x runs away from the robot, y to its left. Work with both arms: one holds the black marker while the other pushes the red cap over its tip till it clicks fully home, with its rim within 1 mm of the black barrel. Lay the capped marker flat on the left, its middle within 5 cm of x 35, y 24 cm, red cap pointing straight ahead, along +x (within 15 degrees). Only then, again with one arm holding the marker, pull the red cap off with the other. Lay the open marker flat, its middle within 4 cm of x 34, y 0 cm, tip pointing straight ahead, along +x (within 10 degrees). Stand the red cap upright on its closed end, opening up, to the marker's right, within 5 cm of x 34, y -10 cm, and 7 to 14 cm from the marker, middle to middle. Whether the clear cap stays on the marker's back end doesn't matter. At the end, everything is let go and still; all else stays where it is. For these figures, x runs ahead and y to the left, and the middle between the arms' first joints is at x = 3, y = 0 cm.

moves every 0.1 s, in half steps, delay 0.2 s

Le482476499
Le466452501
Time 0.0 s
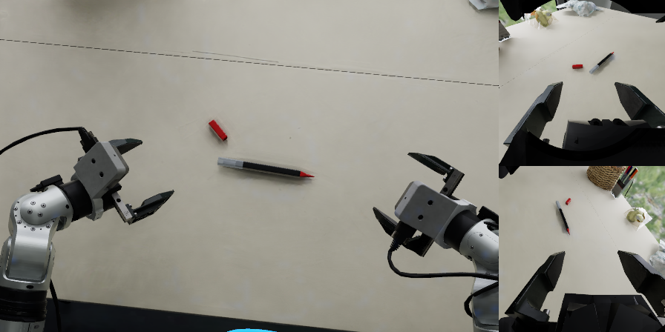C572 R543707311445551566550457575082e566691236 L463713317575543551556501417082e426694248

Le458432504
L508500497497500494500e465428509
L506500499497500492500e474426516
L506500499499498492500
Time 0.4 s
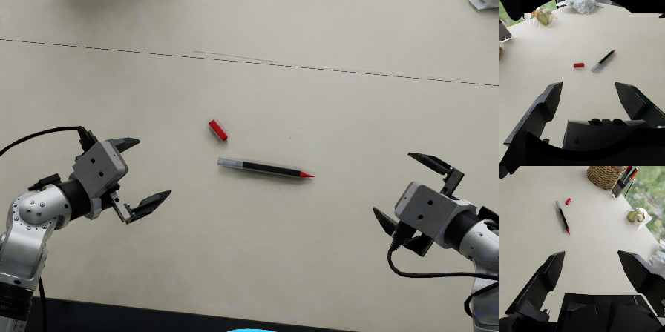C572 R543707311445551566550457575082e566691236 L462714317574545551555504417082e421687249

L498502500499496496500
L492502501
L489494506
L492496503
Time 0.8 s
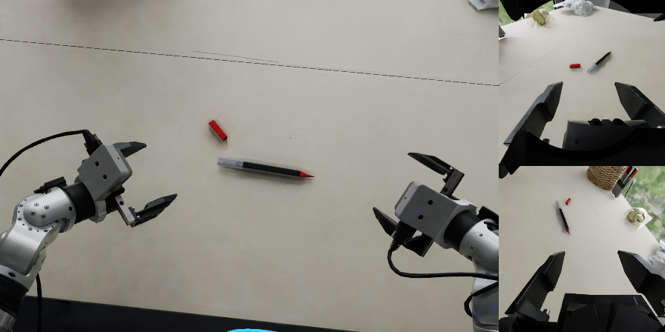C572 R543707311445551566550457575082e566691236 L464714317575543550555501416082e419682250

L497498505
L496498503
L496500503
hold
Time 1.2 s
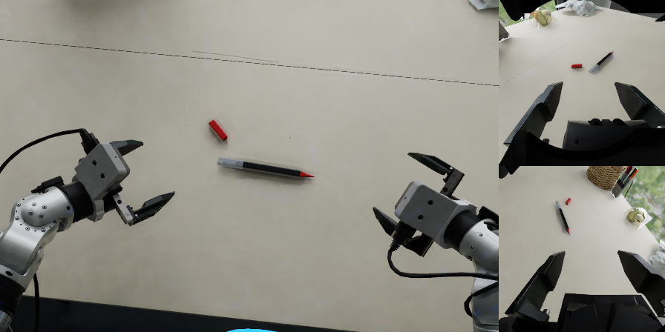C572 R543707311445551566550457575082e566691236 L463714317575543551556502417082e419680250

hold
hold
hold
hold
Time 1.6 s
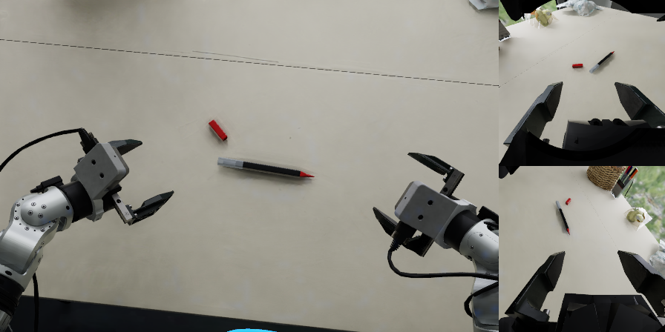C572 R543707311445551566550457575082e566691236 L463714317574543551556502417082e419680251

L507504509496496503478
L517508518493494507478
L536520537482484515486
L552532549475478520500
L563546560466472527500
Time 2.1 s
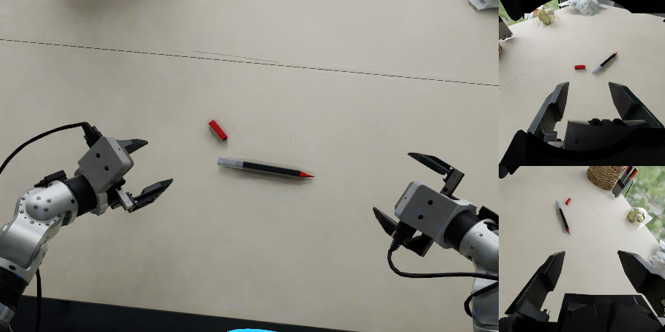C572 R543707311445551566550457575082e566691236 L466713321571546553559502419060e422681256

L562558562462468532500
L553562559460466534500
L544562554462468534500
L526548541471474526500
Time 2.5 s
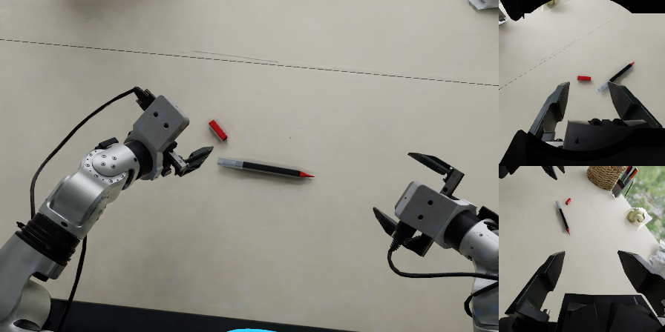C572 R543707311445551566550457575082e566691236 L480718334555564554571498430060e434682270

L511538531479480523500
L496522517490488516500
L497510508495496509500
L494504503
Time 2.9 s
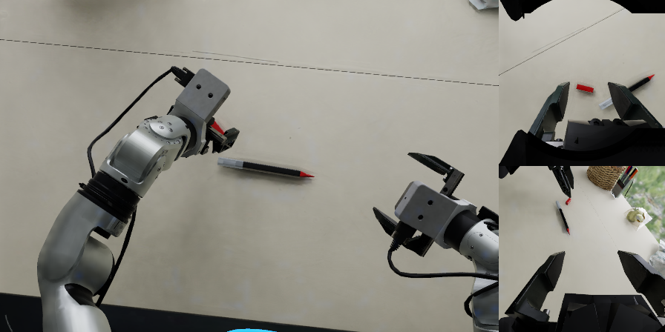C572 R543707311445551566550457575082e566691236 L485724340540577550580497439060e447681279

hold
L507494503505504503500
L507494503505504503500
L506494501
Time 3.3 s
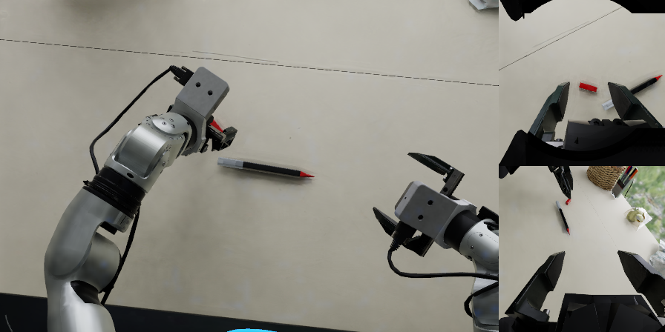C572 R543707311445551566550457575082e566691236 L483725340539578549580498440060e448681280

L504496501
L504496501
hold
hold
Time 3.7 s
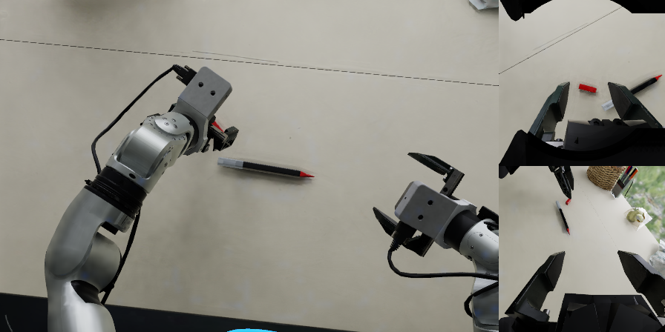C572 R543707311445551566550457575082e566691236 L484724340539578550579500439060e449681280

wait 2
L500510498500498500492
L499518496500498500492
L497534494500498500495
L497546494
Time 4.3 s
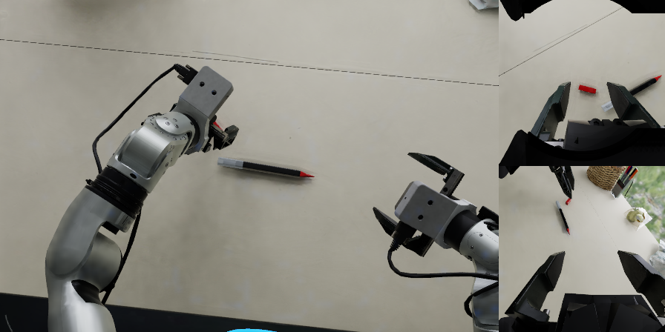C572 R543707311445551566550457575082e566691236 L484725340538577550580500439053e449681280

L497546496
L494544499
L494530499
L496524499
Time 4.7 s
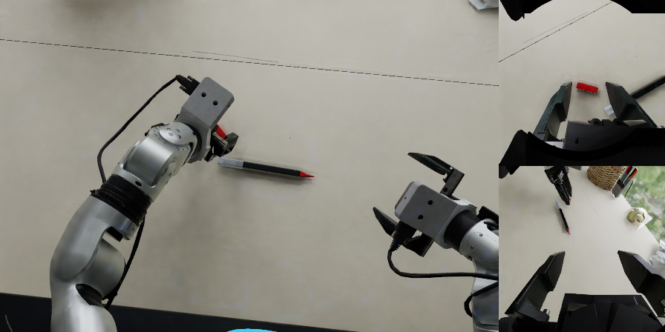C572 R543707311445551566550457575082e566691236 L484732339539577551580500440053e450684279

L496514499498498500493
L495512497498498500493
L495510495496500501477
L497510492496500501480
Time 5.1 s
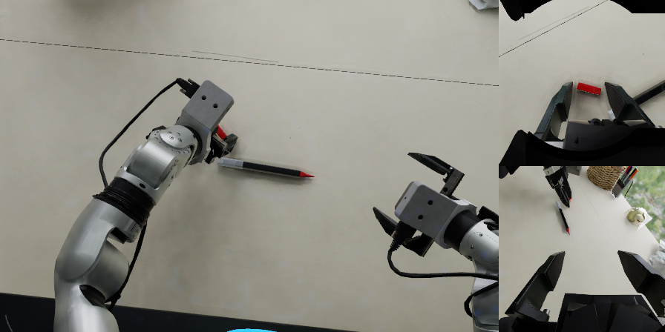C572 R543707311445551566550457575082e566691236 L484733340538576552580501440047e450685279

L495510493496500503488
L495510495496500503492
L497510494496500503492
L495510495496500503493
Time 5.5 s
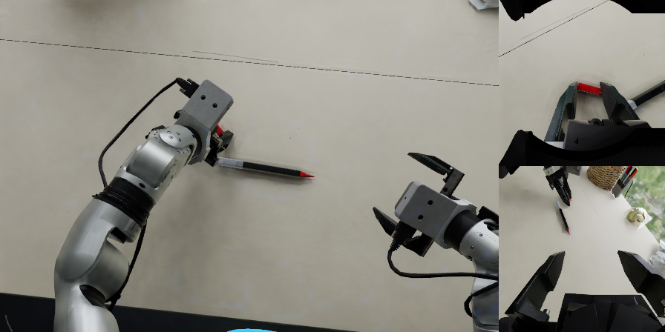C572 R543707311445551566550457575082e566691236 L484733340539576552580500440035e450685279

L497500492
L497490492
L500468488
L504446489
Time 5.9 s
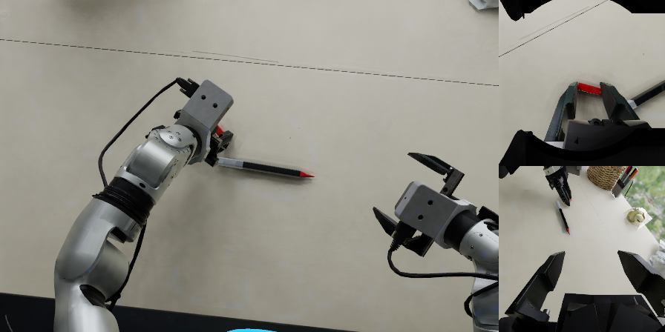C572 R543707311445551566550457575082e566691236 L484733339538578550579501439035e450685279

L519436475501496494490
L530438457503496493490
L542454429503494493490
L548466412503492493490
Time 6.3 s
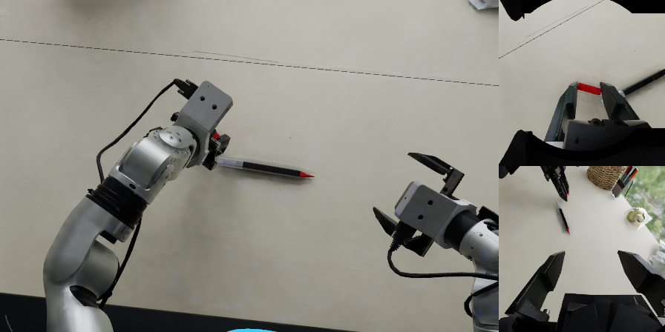C572 R543707311445551566550457575082e566691236 L485727334535579550581501441035e447686277

L551478406505492493490
L550478410507492493490
L535492434507492495490
L527506452505494495490
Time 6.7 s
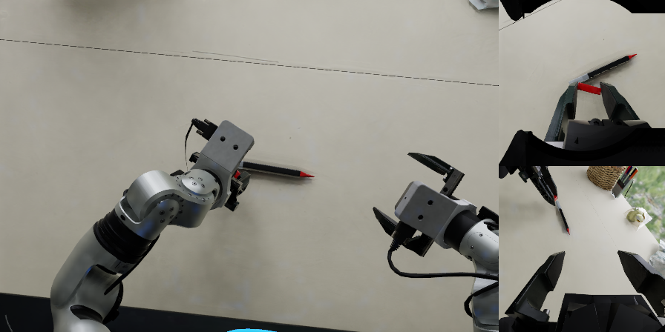C572 R543707311445551566550457575082e566691236 L492726317533579551583501445035e447695271

L511514480504496497490e493512483
L511514490e489504492
L506508499
L508502501
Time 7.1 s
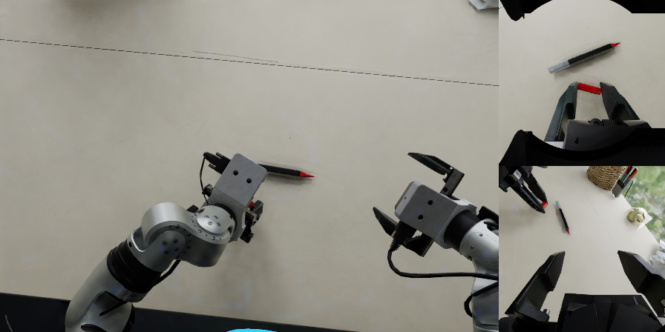C572 R543707311445551566550457575082e566691236 L495729311532578553585502447035e449700266

hold
hold
hold
hold
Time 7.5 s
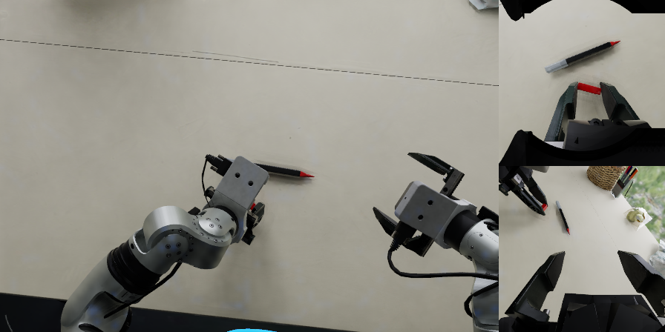C572 R543707311445551566550457575082e566691236 L496729311533578553584501446035e448700266

hold
L500508500
L500518500
L500522500
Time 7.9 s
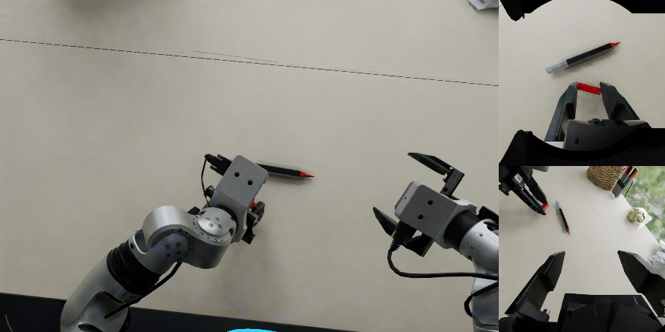C572 R543707311445551566550457575082e566691236 L496729311533578553585500447035e448700266

L500520502
L500512500502500500516
L500504500502500500516
L500500500502500500512
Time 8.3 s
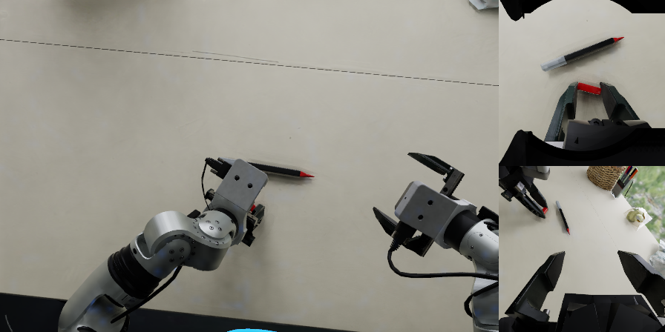C572 R543707311445551566550457575082e566691236 L496733311533578554585500447037e448701265

hold
hold
hold
hold
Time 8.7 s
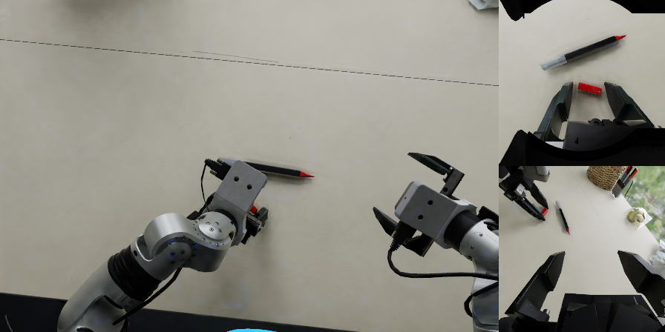C572 R543707311445551566550457575082e566691236 L495733311533577554585501447049e448701265

L500490500
L498480500
L490462501
L484446502
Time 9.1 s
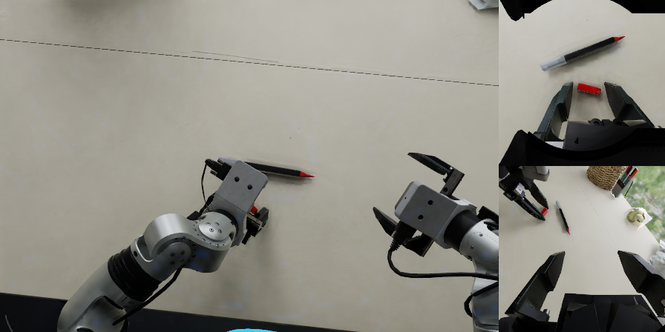C572 R543707311445551566550457575082e566691236 L495732311533577554585502447049e447701265

R486506500496502501462 L460446506
R470512500492504503462 L440452507
R435524499483510507474 L421464510
R409534499475514508493 L416476506e425458483
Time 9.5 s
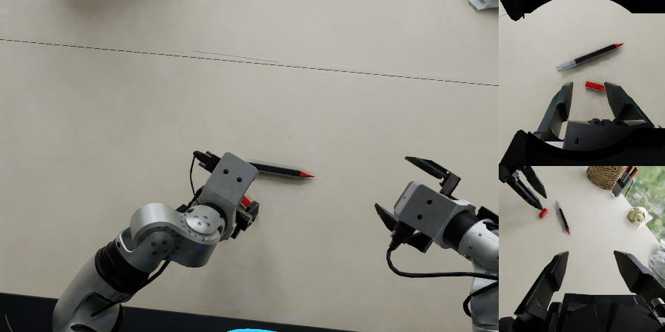C572 R541708311445552565551459576051e565692238 L488724313532577555585503448049e443698266

R387544498467516509500 L432484506e435460481
R382550497463518507500 L454486507
R380556493461520508500 L485490506499500494500
R384558493460520506500 L491492505
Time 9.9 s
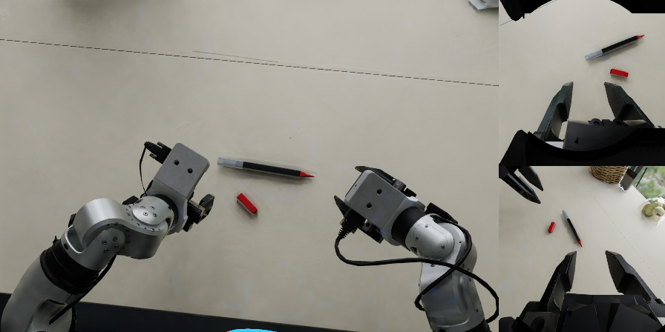C572 R523713312446558561560475576045e557696244 L476722313533578553584501446049e433692264

R390556492464520505500 L497494507
R396556495464518503500 L495494507
R424546495472514500500 L495496505
R447534496479510497500 L497496505
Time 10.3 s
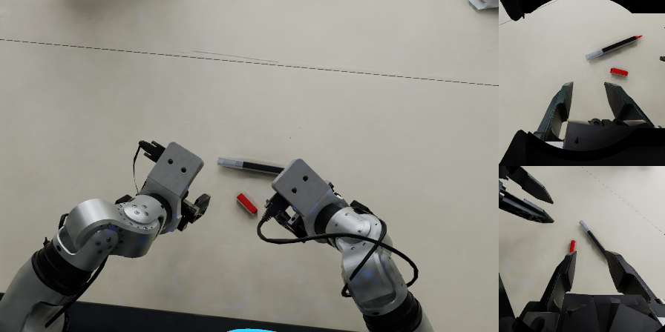C572 R502721311448567554569495572045e543701253 L475722313534578553584500446049e432691263

R475520498491506495500 L497496505
R486506498 L496498503
R494500499
R493498497
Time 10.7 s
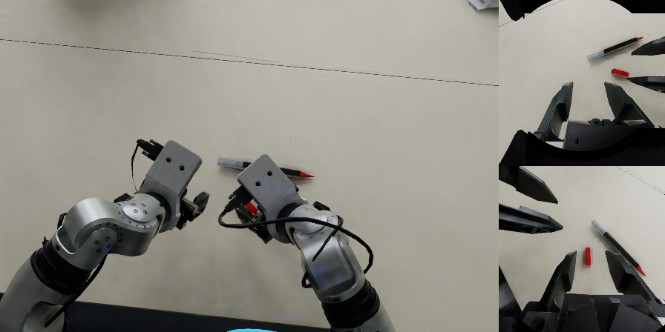C572 R496725311452572551573501568045e534702255 L474721314533578553585500447049e432691263

R492498499
R492498497
R492498497
R494498499
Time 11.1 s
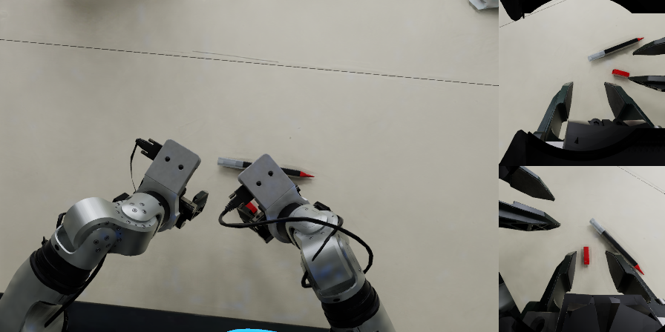C572 R496725311453572551573500568045e534702255 L474721314533578554585500447049e432691263

R496498501
hold
hold
hold
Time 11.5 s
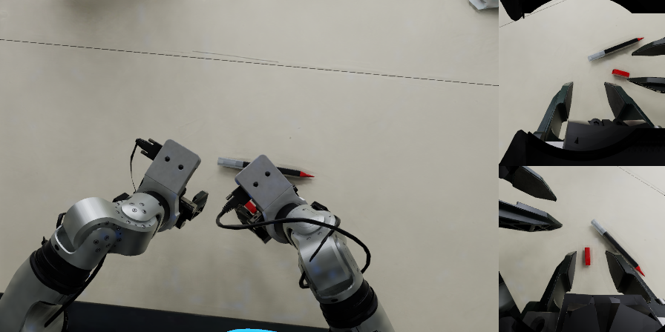C572 R495725311452572551573500568045e533702255 L474721314533578554585500447049e432691263

R500510498500500502485
R497524496500500502485
R497542494500500500491
R499556496
R498546498
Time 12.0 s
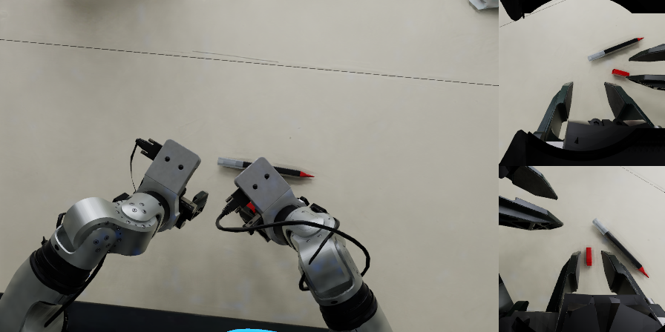C572 R495728310452571551573500569031e533703254 L474721314533578554585500447049e432691263

R498532500
R500516498500500500469
R499510496498500500469
R499506496498500500482
